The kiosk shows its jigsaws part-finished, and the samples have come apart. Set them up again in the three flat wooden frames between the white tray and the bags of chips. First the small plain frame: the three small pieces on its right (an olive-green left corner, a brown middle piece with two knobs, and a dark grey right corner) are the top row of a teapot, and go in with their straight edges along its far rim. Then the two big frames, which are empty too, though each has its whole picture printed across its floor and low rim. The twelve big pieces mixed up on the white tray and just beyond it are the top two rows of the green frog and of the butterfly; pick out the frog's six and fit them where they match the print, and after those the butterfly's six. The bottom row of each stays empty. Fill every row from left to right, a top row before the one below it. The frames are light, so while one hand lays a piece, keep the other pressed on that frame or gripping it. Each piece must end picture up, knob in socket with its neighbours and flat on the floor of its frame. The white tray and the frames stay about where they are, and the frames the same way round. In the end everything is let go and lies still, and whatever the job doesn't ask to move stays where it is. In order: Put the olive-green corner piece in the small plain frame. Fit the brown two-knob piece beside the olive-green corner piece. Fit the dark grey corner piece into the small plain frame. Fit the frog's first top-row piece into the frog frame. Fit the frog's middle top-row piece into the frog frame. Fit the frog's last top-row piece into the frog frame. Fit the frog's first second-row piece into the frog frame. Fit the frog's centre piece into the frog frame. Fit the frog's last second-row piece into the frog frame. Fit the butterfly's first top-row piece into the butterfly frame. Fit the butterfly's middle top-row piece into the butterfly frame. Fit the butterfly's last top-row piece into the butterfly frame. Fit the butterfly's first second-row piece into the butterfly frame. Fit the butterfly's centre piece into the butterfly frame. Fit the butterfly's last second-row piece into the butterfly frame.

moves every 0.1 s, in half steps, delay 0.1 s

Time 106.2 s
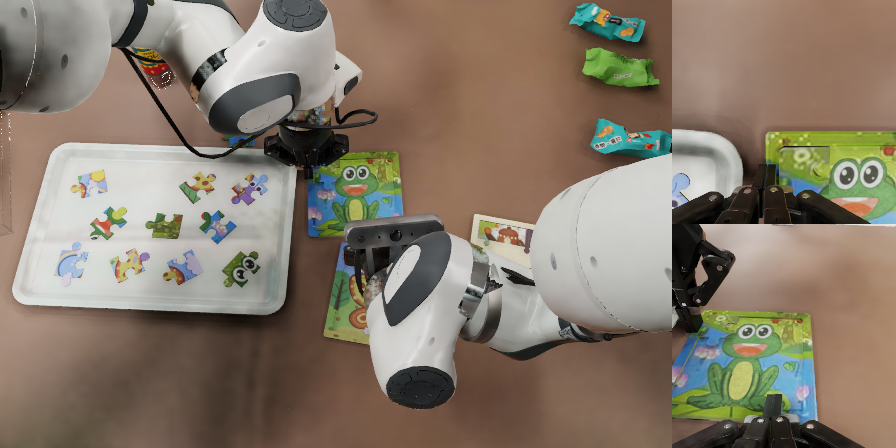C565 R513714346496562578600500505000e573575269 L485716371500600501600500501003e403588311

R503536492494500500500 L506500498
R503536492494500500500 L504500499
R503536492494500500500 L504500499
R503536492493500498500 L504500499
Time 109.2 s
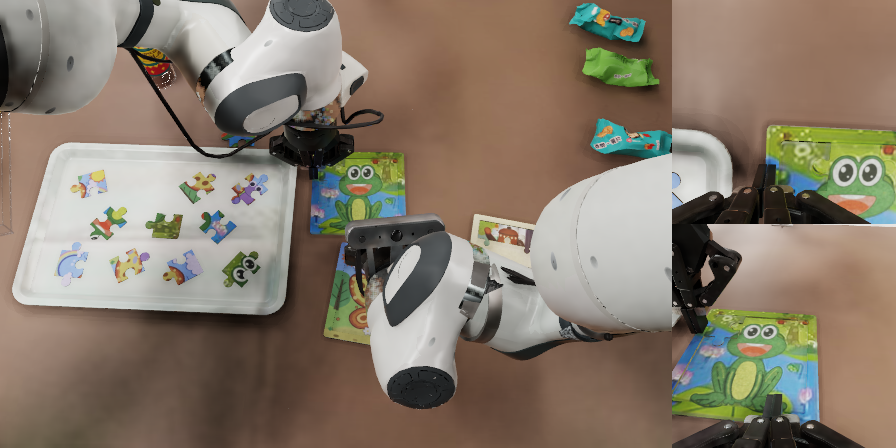C565 R513714347496562578600500505000e573575269 L489714370501600500600499500002e402586310

R502536493493500498500 L401418391498544501540
R502536493493500498500 L367424369501556502540
R502536493493500498500 L348446358503562501540
R502536493493500498500 L336464350503566501540
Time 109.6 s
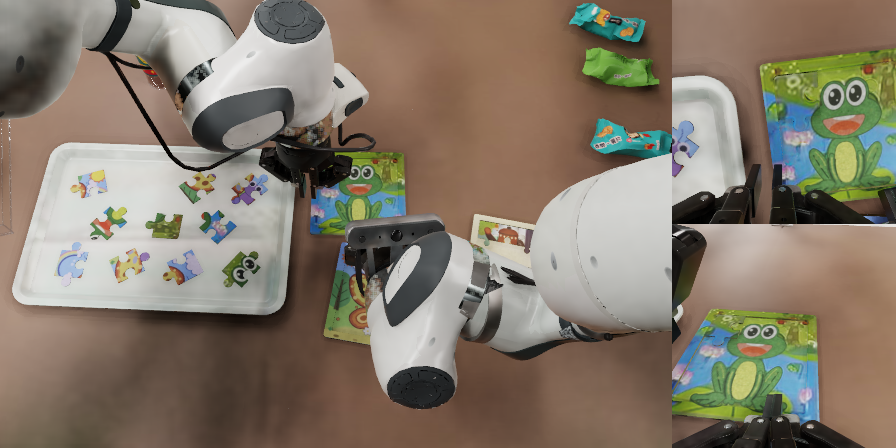C565 R513714347496562578600500505000e573575269 L484707356501600499598499481018e397577305

R502536493493500498500 L345486363503566501539
R502536493493500498500 L356498380503566501530
R502536493493500498500 L383510415504558500520
R502536493493500498500 L407516444504552499510
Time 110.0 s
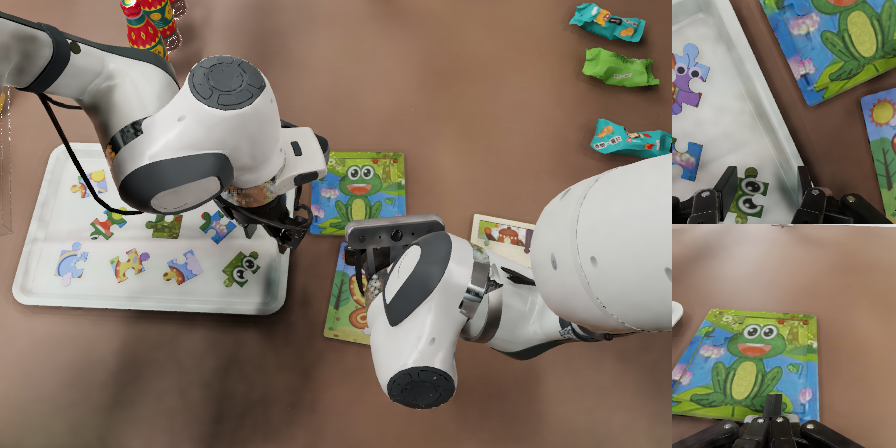C565 R513714347496562578600500505000e573575269 L469707336500600498587499451056e389566295

R502536493493500498500 L430518474504534499500
R502536493493500498500 L446518493504522499500
R502536493493500498500 L457514504504512500500
R502536493493500498500 L463512510506508500500
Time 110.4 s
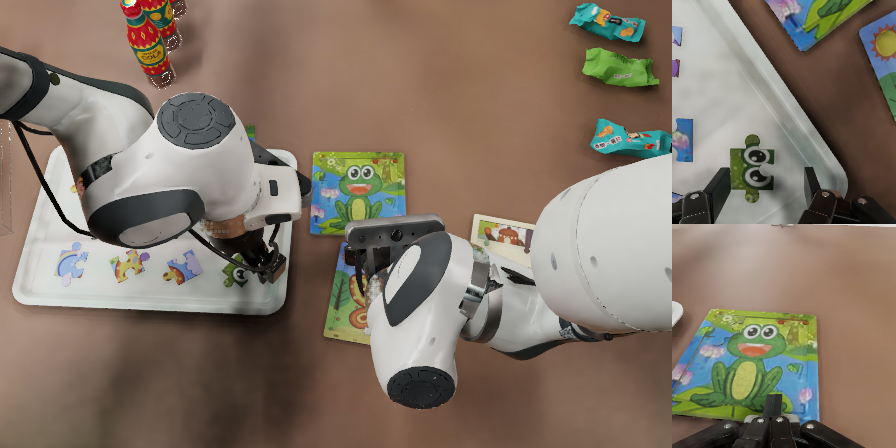C565 R513714347496562578600500505000e573575269 L463710329501600497578498437062e387563293

R502536493493500498500 L468512512504506500500
R502536493493500498500 L470512512504504500500
R502536493493500498500 L471508509
R502536493493500498500 L474506510
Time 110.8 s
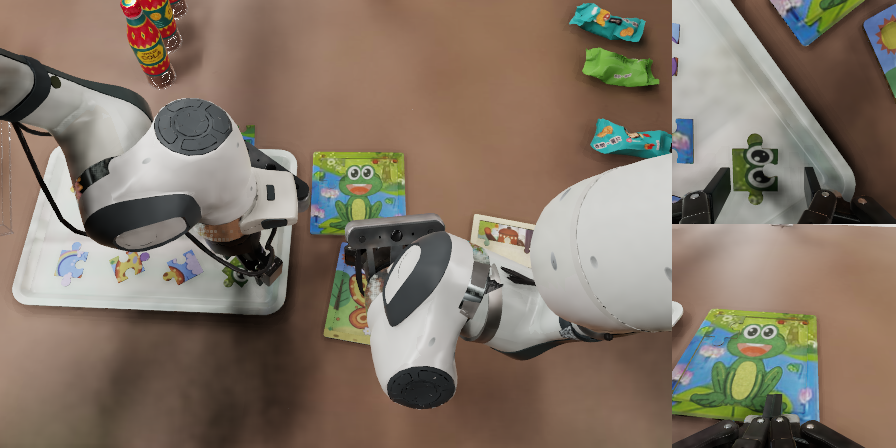C565 R513714347496562578600500505000e573575269 L462712330500600498577498436062e387564294

R502536493493500498500 L474502510
R502536493493500498500 L474500510
R502536493493500498500 L474500510
R502536493493500498500 L475498508
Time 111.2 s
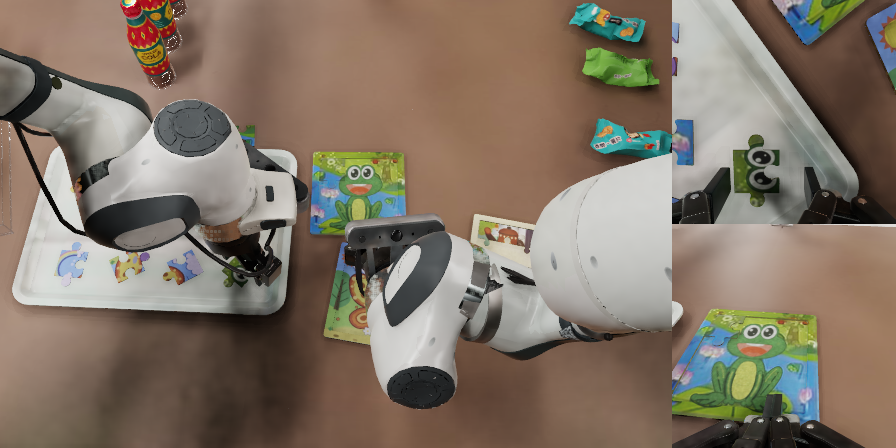C565 R513714347496562578600500505000e573575269 L461713330501600498577498436062e387564294

R502536493493500498500 L480496504
R502536493493500498500 L486492501
R502536493493500498500 L492490501
R502536493493500498500 L494490502
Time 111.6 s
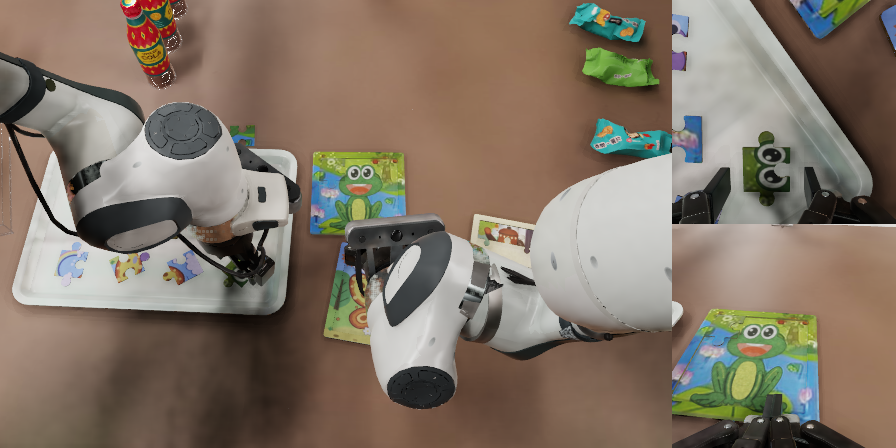C565 R513714347496562578600500505000e573575269 L459713331500600499577499436062e387564294

R502536493493500498500 L496494501
R502536493493500498500 L498498501
R502536493493500498500
R502536493493500498500
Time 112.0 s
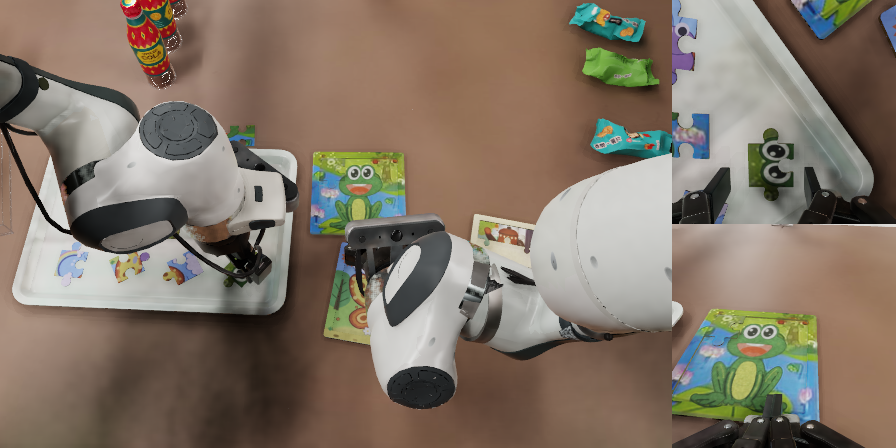C565 R513714347496562578600500505000e573575269 L459712331500600500576500435062e386563292

R502536493493500498500
R502536493493500498500
R502536493493500498500
R502536493493500498500
R502536493493500498500
R502536493493500498500
R502536493493500498500 L502502499
R502536493493500498500 L504502499
R502536493493500498500 L504502499
R502536493493500498500 L504502499
R502536493493500498500 L504502499
R502536493493500498500 L504502499
R502536493493500498500 L504500500
R502536493493500498500 L504500500
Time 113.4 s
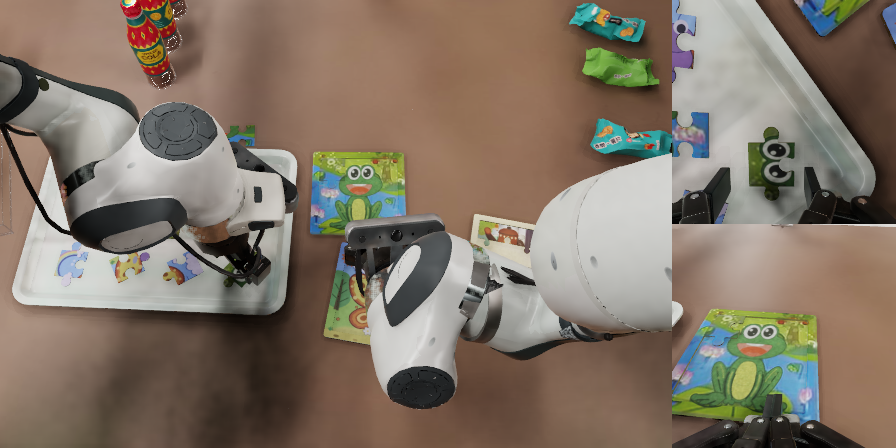C565 R513714347496562578600500505000e573575269 L458712331500600500576500435062e386563293

R502536493493500498500 L504498500
R502536493493500498500
R502536493493500498500 L503500501
R502536493493500498500 L503502501
R502536493493500498500 L503506501
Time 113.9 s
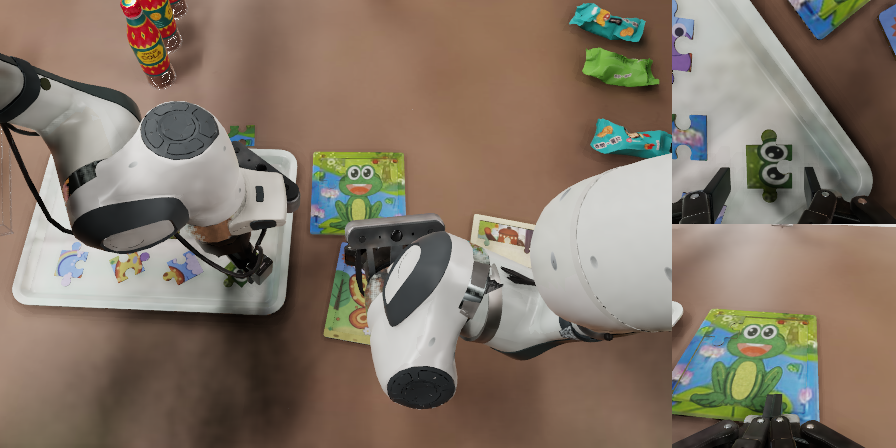C565 R513714347496562578600500505000e573575269 L459712331501600500576499435062e386563293

R502536493493500498500 L503508501
R502536493493500498500 L503512503
R502536493493500498500 L503516503
R502536493493500498500 L502520506
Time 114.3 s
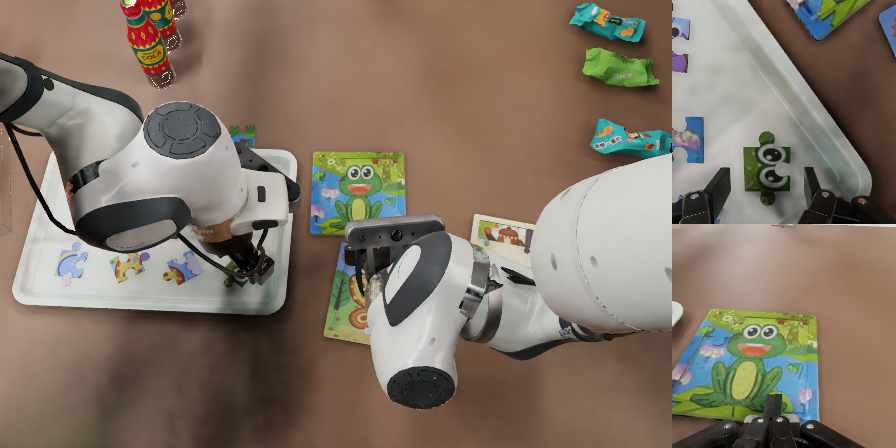C565 R513714347496562578600500505000e573575269 L460713331501600499576499435062e387564294

R502536493493500498500 L502522506
R502536493493500498500 L500522506
R502536493493500498500 L502520506
R502536493493500498500 L501514504
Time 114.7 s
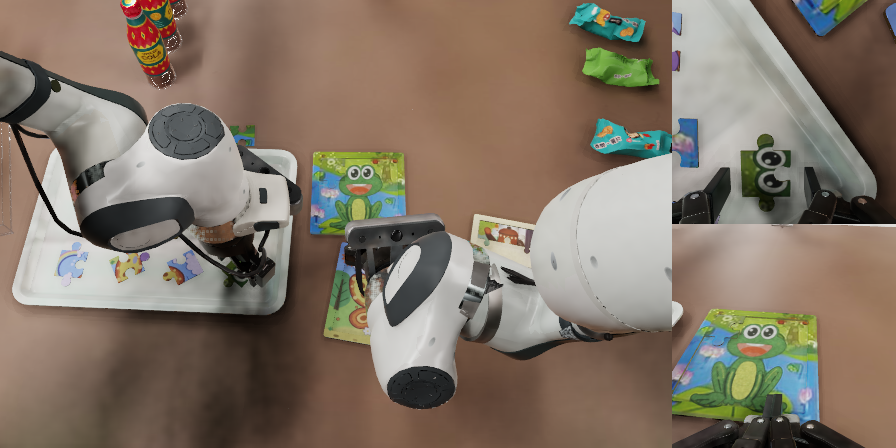C565 R513714347496562578600500505000e573575269 L459716331500600497576498435062e387565296

R502536493493500498500 L499510503
R502536493493500498500 L499506503
R502536493493500498500 L500502504
R502536493493500498500 L500502504
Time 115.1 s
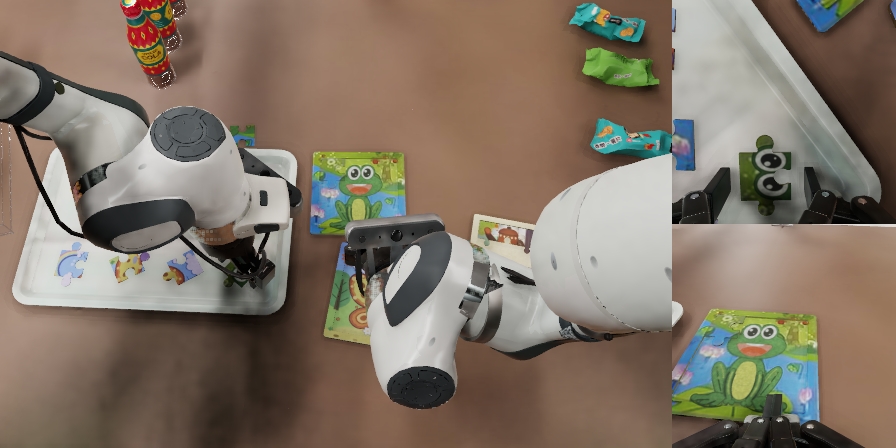C565 R513714347496562578600500505000e573575269 L459717331500600497576498435062e388566297

R502536493493500498500
R502536493493500498500
R502536493493500498500
R502536493493500498500
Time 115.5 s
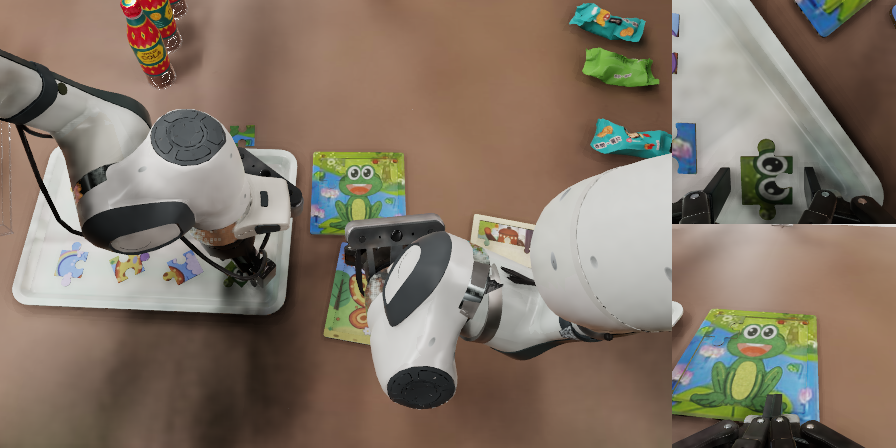C565 R513714347496562578600500505000e573575269 L460717331500600499576499435062e388566297

R502536493493500498500 L497500497
R502536493493500498500 L497500497
R502536493493500498500 L497498499
R502536493493500498500
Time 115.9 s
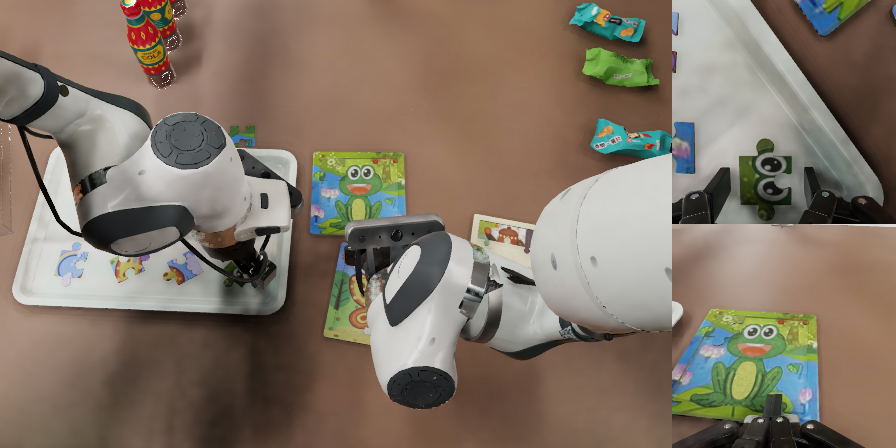C565 R513714347496562578600500505000e573575269 L460717331500600499576499435062e389566296

R502536493493500498500
R502536493493500498500
R502536493493500498500
R502536493493500498500
R502536493493500498500
R502536493493500498500
R502536493493500498500
R502536493493500498500
R502536493493500498500
R502536493493500498500
R502536493493500498500
R502536493493500498500
R502536493493500498500
R502536493493500498500 L497500499500502500460
R502536493493500498500 L499500498500502500460
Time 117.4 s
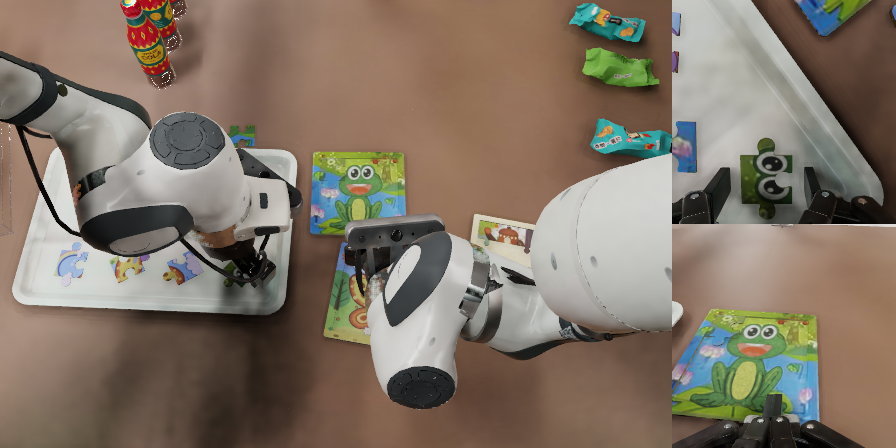C565 R513714347496562578600500505000e573575269 L460717331500600500576500435060e388566296

R502536493493500498500 L500500500500502500460
R502536493493500498500 L501502497500502500460
R502536493493500498500 L501504497497502499461
R502536493493500498500 L501504497497502499461
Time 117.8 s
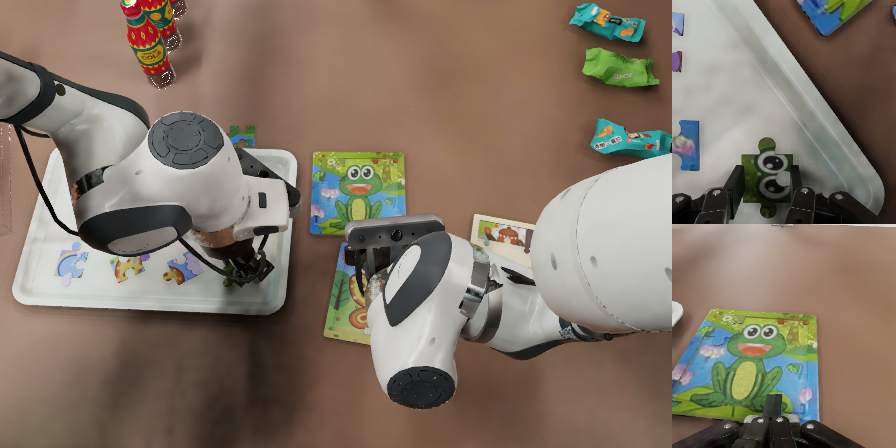C565 R513714347496562578600500505000e573575269 L459717331500600500576500435039e388565296

R502536493493500498500 L501504497497500499461
R502536493493500498500 L501504497
R502536493493500498500 L502504499
R502536493493500498500 L502504499
R502536493493500498500 L502504499
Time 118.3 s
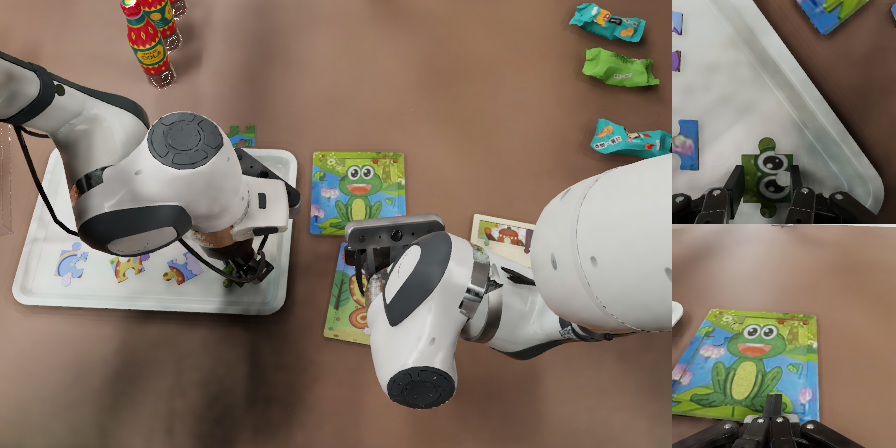C565 R513714347496562578600500505000e573575269 L459717331500600500576500435039e388565296

R502536493493500498500 L502504499
R502536493493500498500 L502504499
R502536493493500498500 L502504499
R502536493493500498500 L502504499
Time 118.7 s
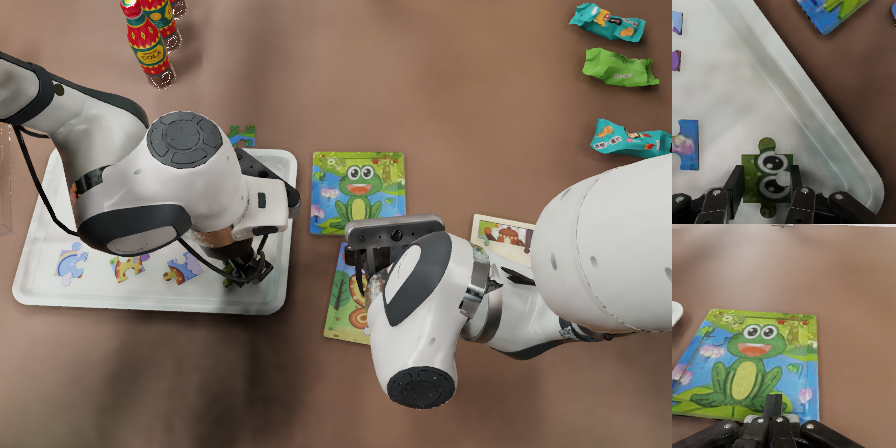C565 R513714347496562578600500505000e573575269 L459717331500600500576499435039e388565296

R502536493493500498500 L502504499
R502536493493500498500 L502504499
R502536493493500498500 L502504499
R502536493493500498500 L509484507
R502536493493500498500 L516464513
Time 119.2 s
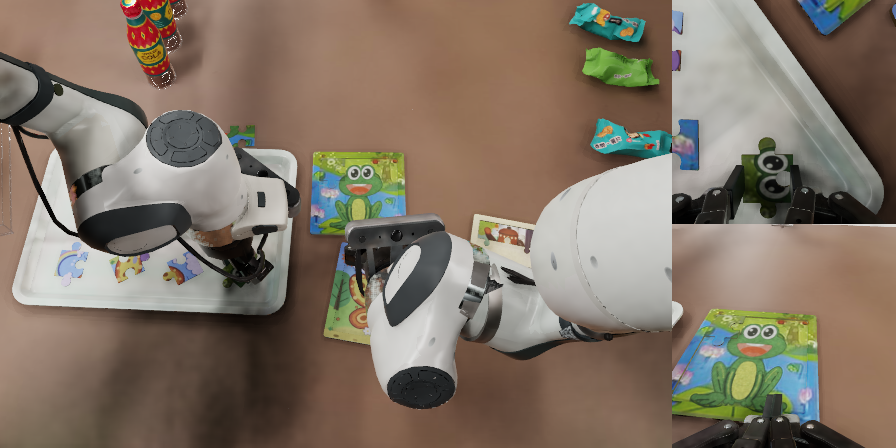C565 R513714347496562578600500505000e573575269 L459717331501600499576499435039e388565296

R502536493493500498500 L542448537500514500490
R502536493493500498500 L561434562503528503490
R502536493493500498500 L587434590504542505490
R502536493493500498500 L606442607501552504490
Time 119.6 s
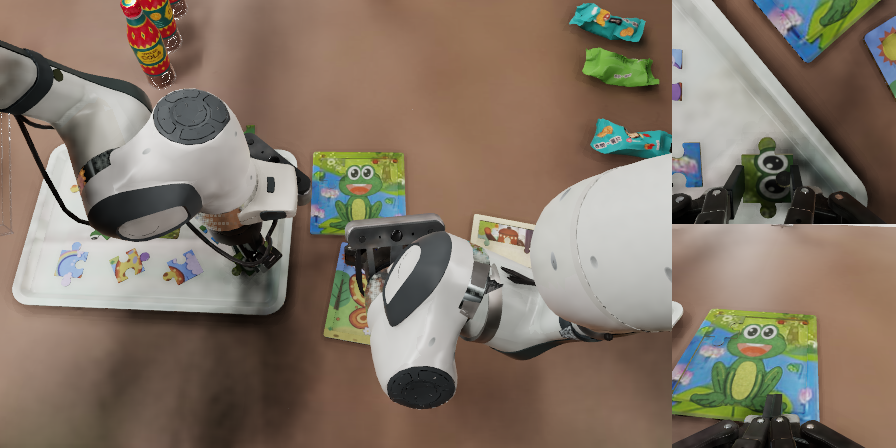C565 R513714347496562578600500505000e573575269 L465711336502600499571498429039e387566297

R502536493493500498500 L621462616500556504490
R502536493493500498500 L628482624500560504490
R502536493493500498500 L629502626500560504490
R502536493493500498500 L629514628500562506490
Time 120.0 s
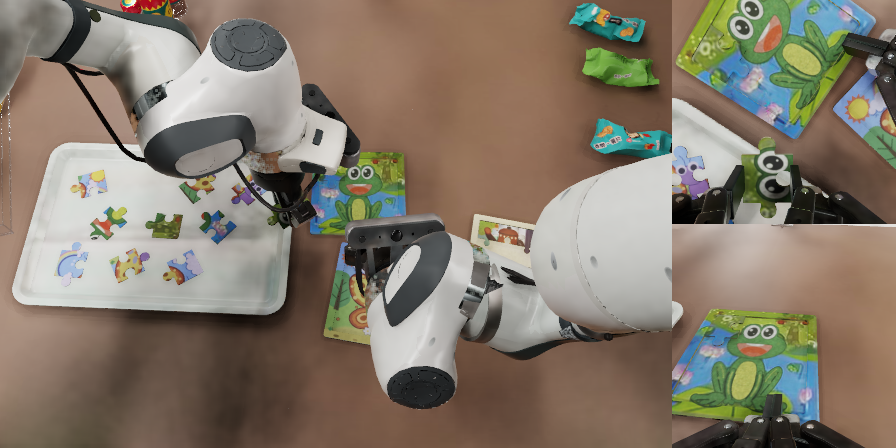C565 R513714347496562578600500505000e573575269 L481704351503600499548498412039e391573303

R502536493493500498500 L619524617502562506490
R502536493493500498500 L606530607502562506490
R502536493493500498500 L580534583505556507490
R502536493493500498500 L558534565505548507490
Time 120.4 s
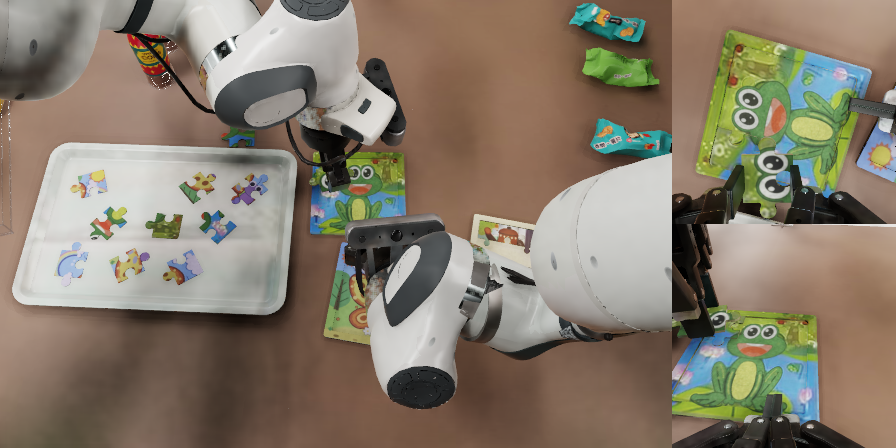C565 R513714347496562578600500505000e573575269 L496707365503600497519497402039e399588313

R502536493493500498500 L536530544505532507490
R502536493493500498500 L521522531505518507490
R502536493493500498500 L511514522507508508490
R502536493493500498500 L503508518507504508490
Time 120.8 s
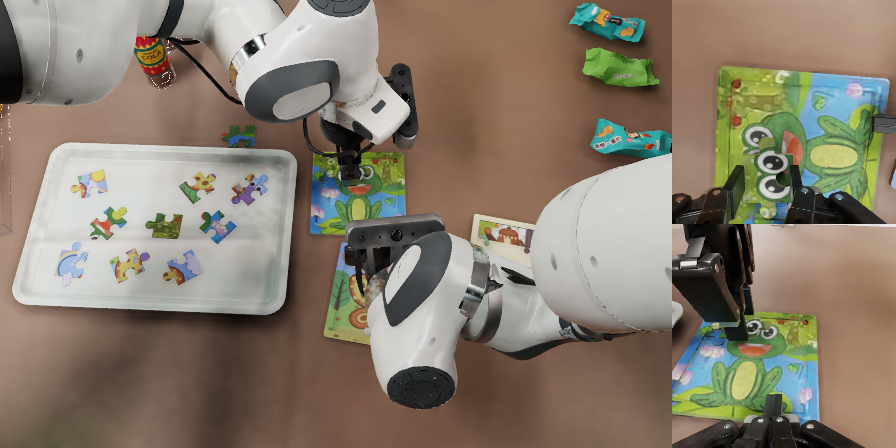C565 R513714347496562578600500505000e573575269 L502714370504600496503496400039e403598317

R502536493493500498500 L502500516508504510490
R502536493493500498500 L501498514508504510490
R502536493493500498500 L500494515508504510490
R502536493493500498500 L499492513508502510490
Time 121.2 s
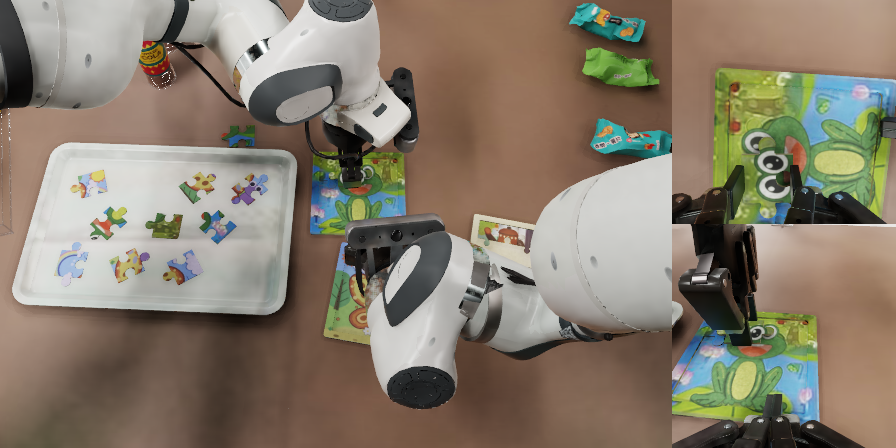C565 R513714347496562578600500505000e573575269 L502715370504600495503495400039e404600318

R502536493493500498500 L497490514508502510490
R502536493493500498500 L497488514508502510490
R502536493493500498500 L497488514508502510490
R502536493493500498500 L497488514508502510490
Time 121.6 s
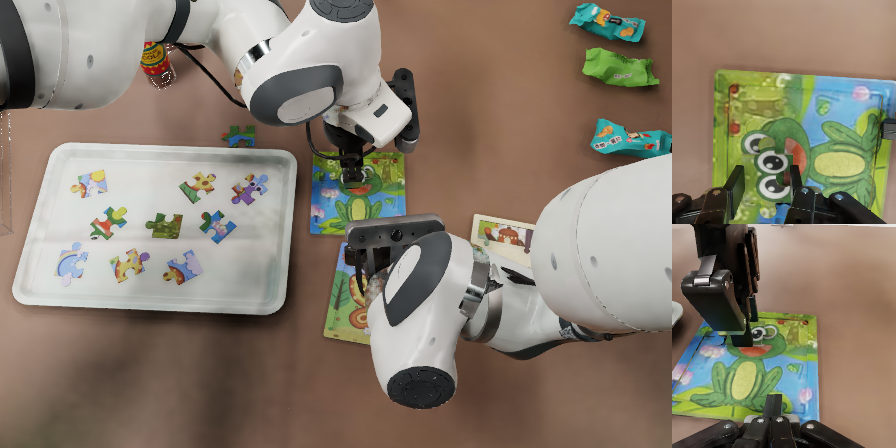C565 R513714347496562578600500505000e573575269 L502715370503600496502496400039e404601318

R502536493493500498500 L498490512507500508490
R502536493493500498500 L499494509506500504490
R502536493493500498500 L498498507
R502536493493500498500 L497500503
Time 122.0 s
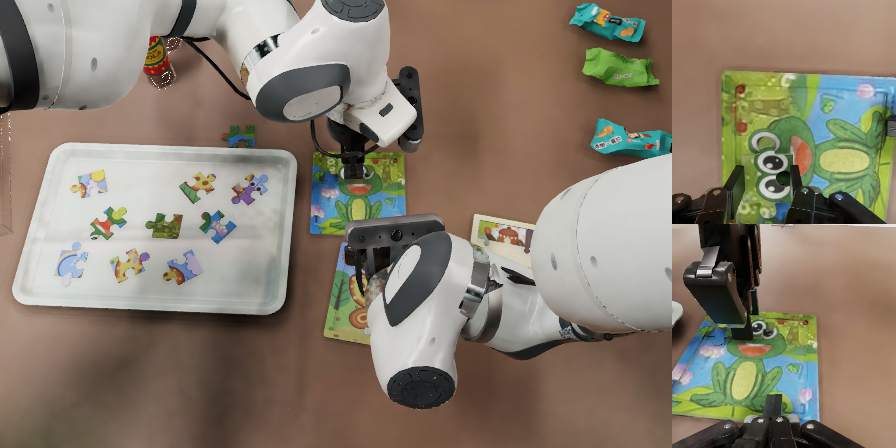C565 R513714347496562578600500505000e573575269 L503714371500600499500499400039e405601317

R502536493493500498500 L496502501
R502536493493500498500
R502536493493500498500
R502536493493500498500
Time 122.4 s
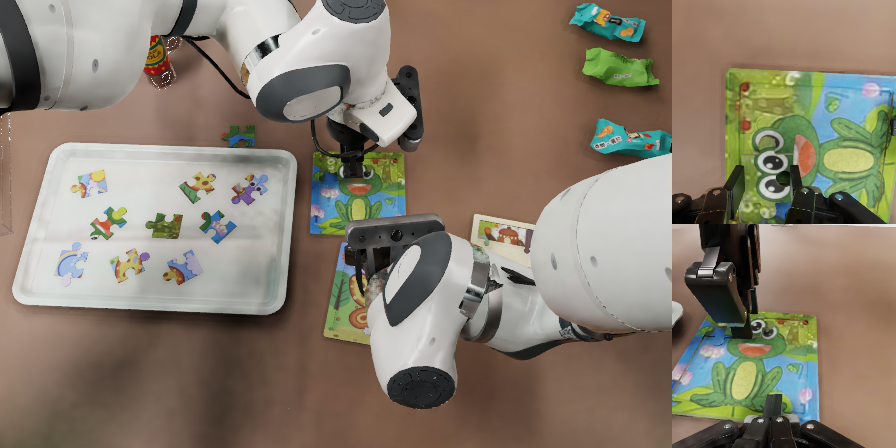C565 R513714347496562578600500505000e573575269 L502714372500600499501499400039e406601317

R502536493493500498500
R502536493493500498500 L506500498500502500490
R502536493493500498500 L510500498500506500490
R502536493493500498500 L514500499500508500490
R502536493493500498500 L517498500500510500490
R502536493493500498500 L516502502499510498490
R502536493493500498500 L513504506497508499490
R502536493493500498500 L509506507497506499490
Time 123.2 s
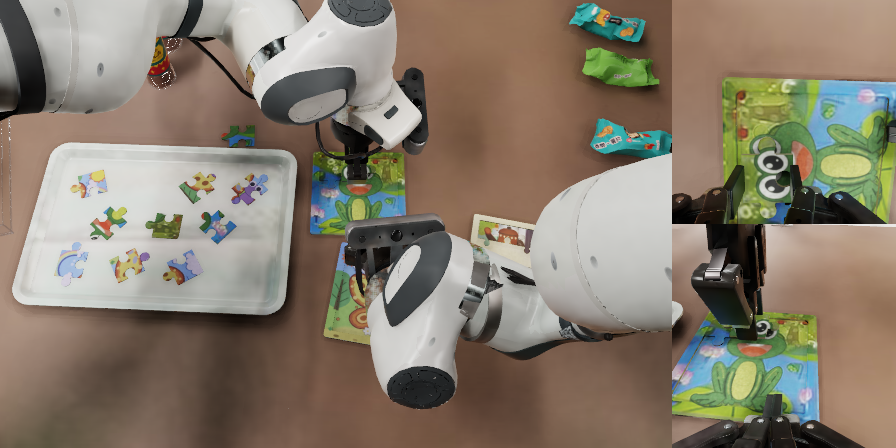C565 R513714347496562578600500505000e573575269 L504714371500600500499500400039e407602316

R502536493493500498500 L509508507497506499490
R502536493493500498500 L509506505
R502536493493500498500 L509504505
R502536493493500498500 L508502503
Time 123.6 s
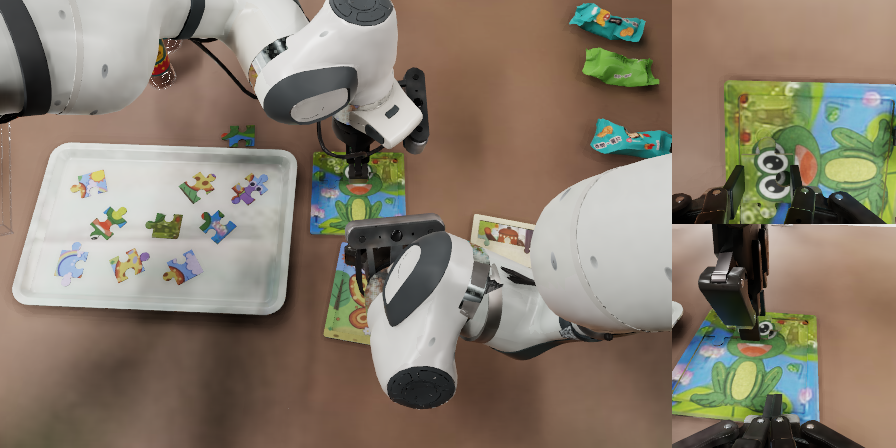C565 R513714347496562578600500505000e573575269 L504715372500600500499500400039e407603317

R502536493493500498500 L508500503
R502536493493500498500 L505500502
R502536493493500498500 L505500502
R502536493493500498500 L504500500
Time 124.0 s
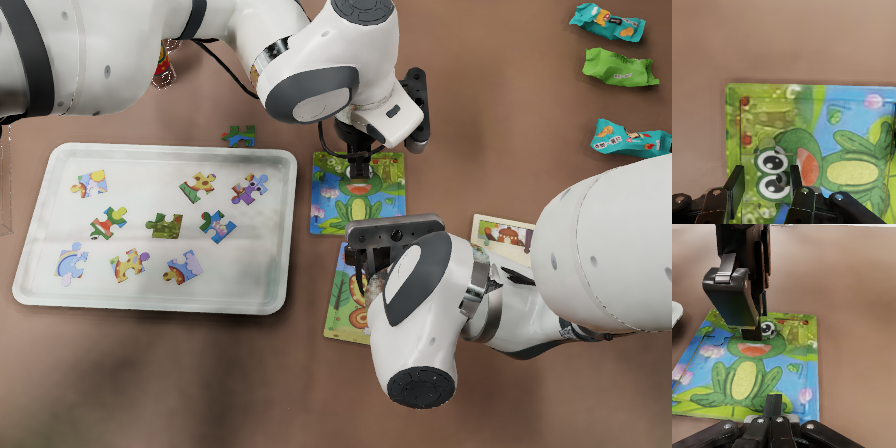C565 R513714347496562578600500505000e573575269 L505715372500600500499500400039e407604317

R502536493493500498500 L504500500
R502536493493500498500
R502536493493500498500
R502536493493500498500
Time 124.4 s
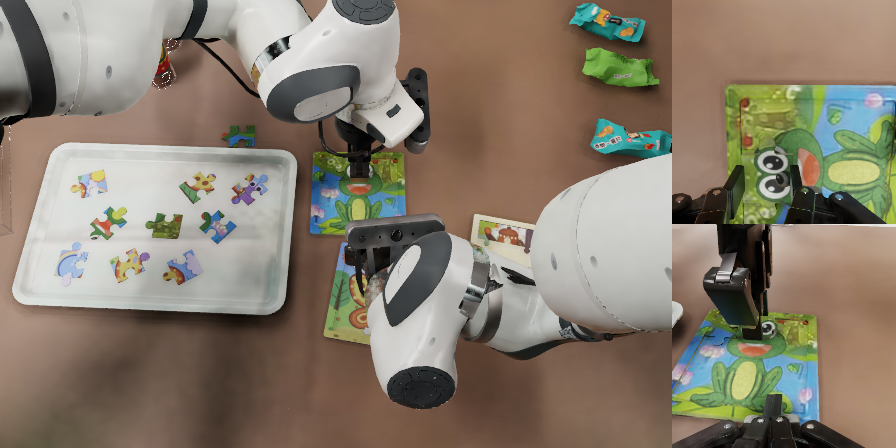C565 R513714347496562578600500505000e573575269 L505715373500600500497500400039e408604317

R502536493493500498500
R502536493493500498500
R502536493493500498500
R502536493493500498500
R502536493493500498500
R502536493493500498500
R502536493493500498500
R502536493493500498500 L498500501
R502536493493500498500
R502536493493500498500
R502536493493500498500
R502536493493500498500
R502536493493500498500
R502536493493500498500
R502536493493500498500
R502536493493500498500
R502536493493500498500
R502536493493500498500 L501500497
R502536493493500498500
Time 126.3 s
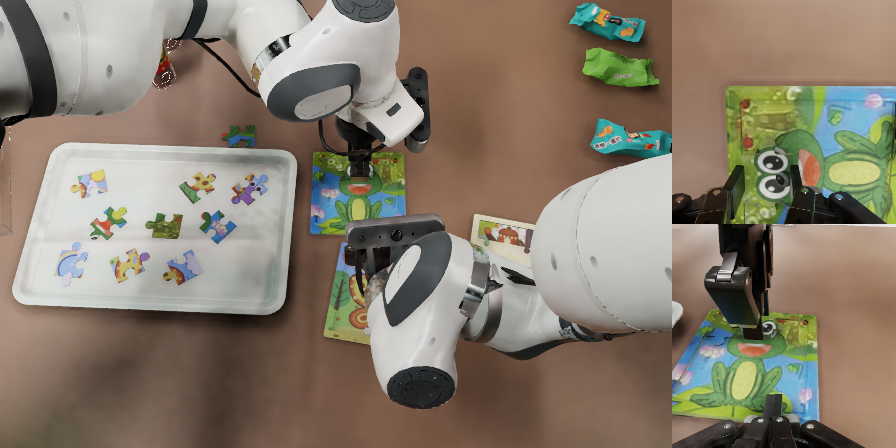C565 R513714347496562578600500505000e573575269 L505715373500600499497499400039e408605317

R502536493493500498500
R502536493493500498500
R502536493493500498500
R502536493493500498500
R502536493493500498500
R502536493493500498500
R502536493493500498500
R502536493493500498500
R502536493493500498500 L500500500
R502536493493500498500
R502536493493500498500
R502536493493500498500
R502536493493500498500
R502536493493500498500
R502536493493500498500
R502536493493500498500
R502536493493500498500
R502536493493500498500 L500500500500500500514
R502536493493500498500 L500500500500500500507
R502536493493500498500 L500500500500500500507
R502536493493500498500
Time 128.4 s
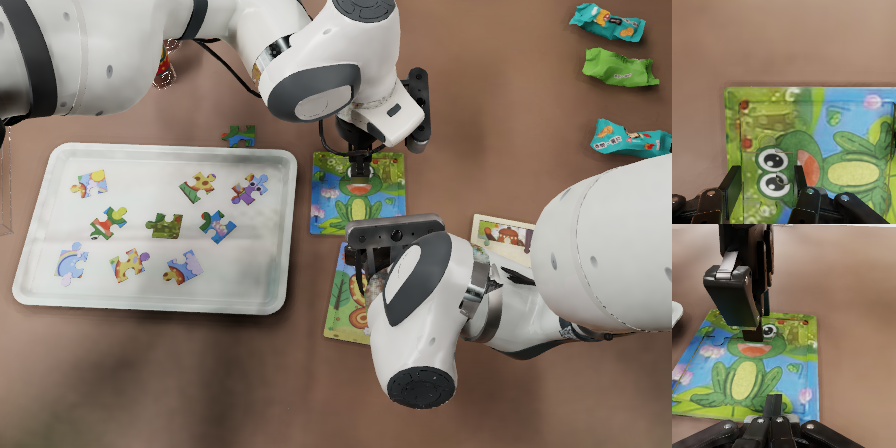C565 R513714347496562578600500505000e573575269 L505715373500600499497499400045e408605317

R502536493493500498500
R502536493493500498500
R502536493493500498500
R502536493493500498500
R502536493493500498500
R502536493493500498500
R502536493493500498500 L485480495
R502536493493500498500 L473462491
R502536493493500498500 L434448481
R502536493493500498500 L396438470
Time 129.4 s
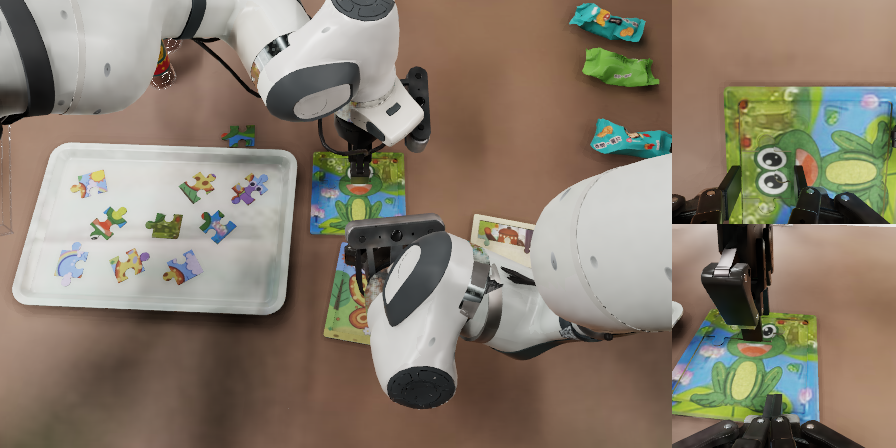C565 R513714347496562578600500505000e573575269 L504714372501600498497498400046e405601317

R502536493493500498500 L352440457503502501500
R502536493493500498500 L320448446
R502536493493500498500 L298460435505504502500
R502536493493500498500 L289470428505504502500
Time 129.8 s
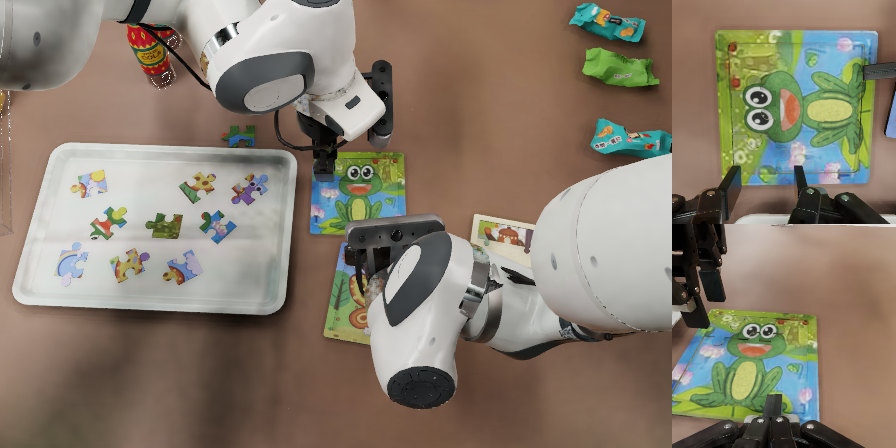C565 R513714347496562578600500505000e573575269 L490708369501600497496497400046e395589316

R502536493493500498500 L286480425505504502540
R502536493493500498500 L289486422505504502540
R502536493493500498500 L294494424505504502539
R502536493493500498500 L301500425506504500529
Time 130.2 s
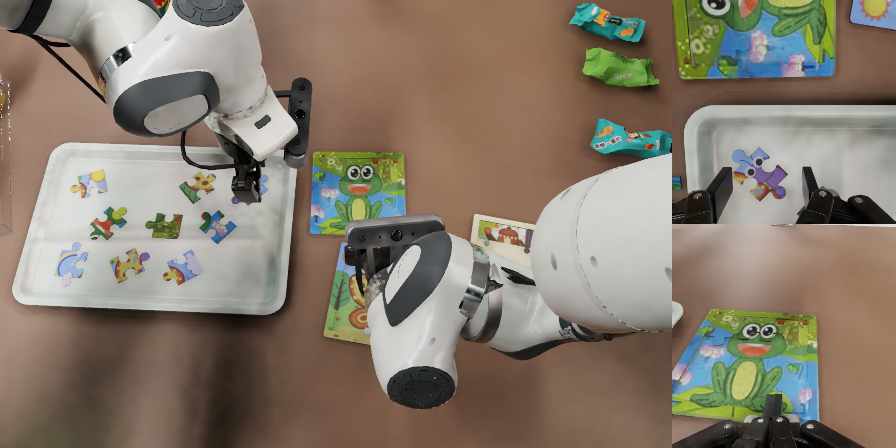C565 R513714347496562578600500505000e573575269 L459707360500600496494496400068e379572308

R502536493493500498500 L326508435506504500519
R502536493493500498500 L347514444509504501510
R502536493493500498500 L391520457509504501500
R502536493493500498500 L427524466506504500500
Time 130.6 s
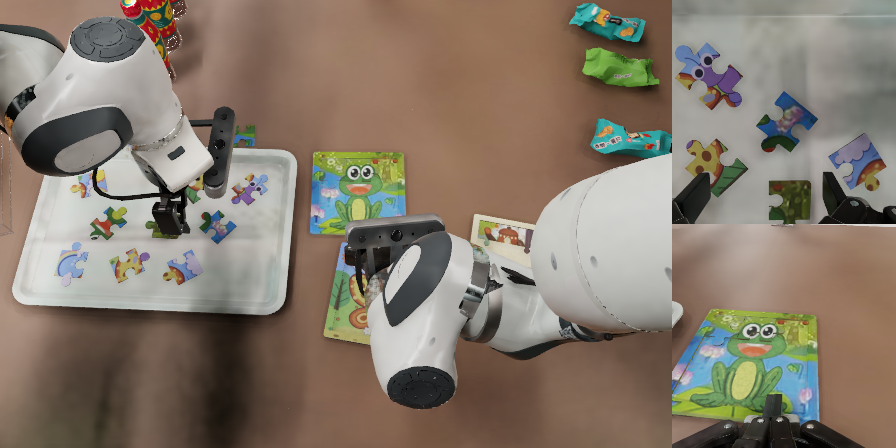C565 R513714347496562578600500505000e573575269 L436711352500600496492496400088e371564301

R502536493493500498500 L459522482506502500500
R502536493493500498500 L478520494508502499500
R502536493493500498500 L488518503509502501500
R502536493493500498500 L495518504508502499500
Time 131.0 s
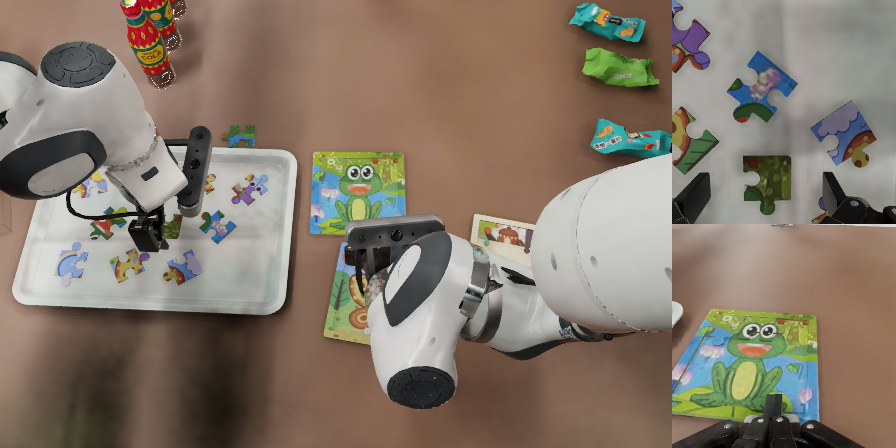C565 R513714347496562578600500505000e573575270 L431714350500600496492496400088e370563300

R502536493493500498500 L501516502506502500500
R502536493493500498500 L503514501506500500500
R502536493493500498500 L503510501506500500500
R502536493493500498500 L503506503506498498500
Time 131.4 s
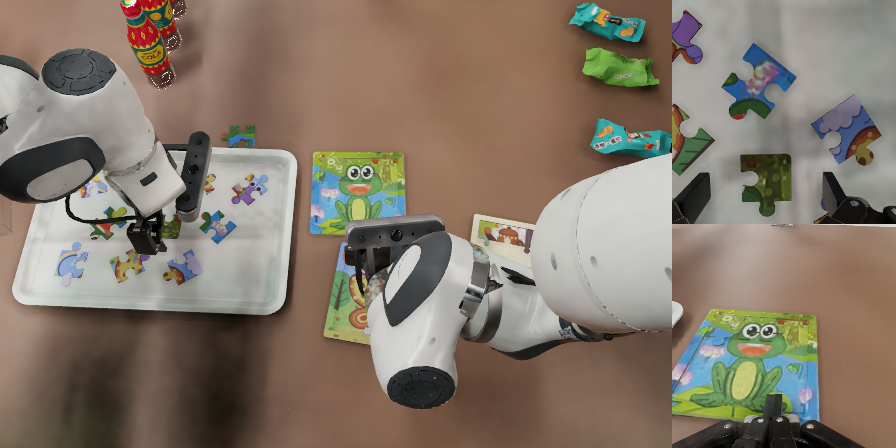C565 R513714347496562578600500505000e573575270 L430716349499600497490496401088e370564301

R502536493493500498500 L504504505506498498500
R502536493493500498500 L502502506506498498500
R502536493493500498500 L502502506506498498500
R502536493493500498500 L501502504
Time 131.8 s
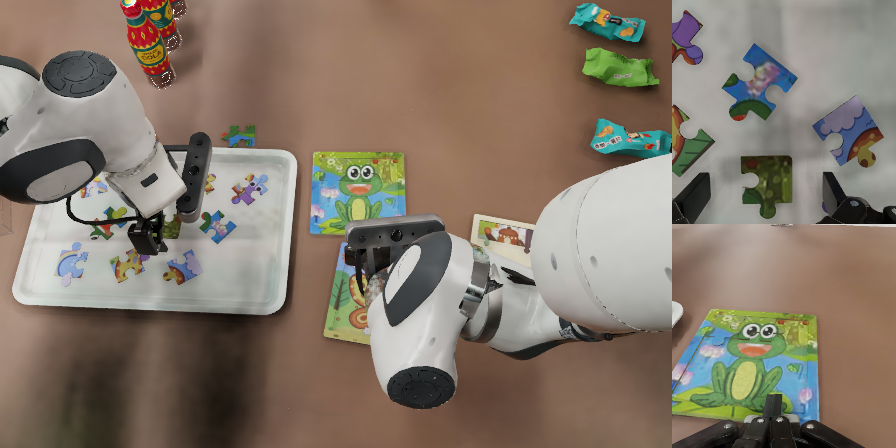C565 R513714347496562578600500505000e573575270 L431716350500600497490497401088e370564301

R501536491493500498500 L502502499
R501536491493500498500
R502536493493500498500
R502536493493500498500
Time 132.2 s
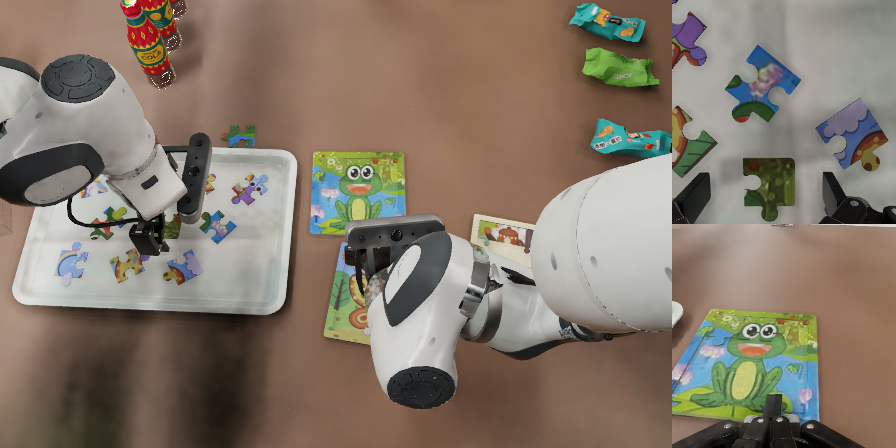C565 R513714347496562578600500505000e573575270 L431717350500600499491499400088e370564301

R502536493493500498500
R502536493493500498500
R502536493493500498500 L496500500
R502536493493500498500 L496500500
R502536493493500498500 L495500498
R502536493493500498500 L495498498
R502536493493500498500 L496498500
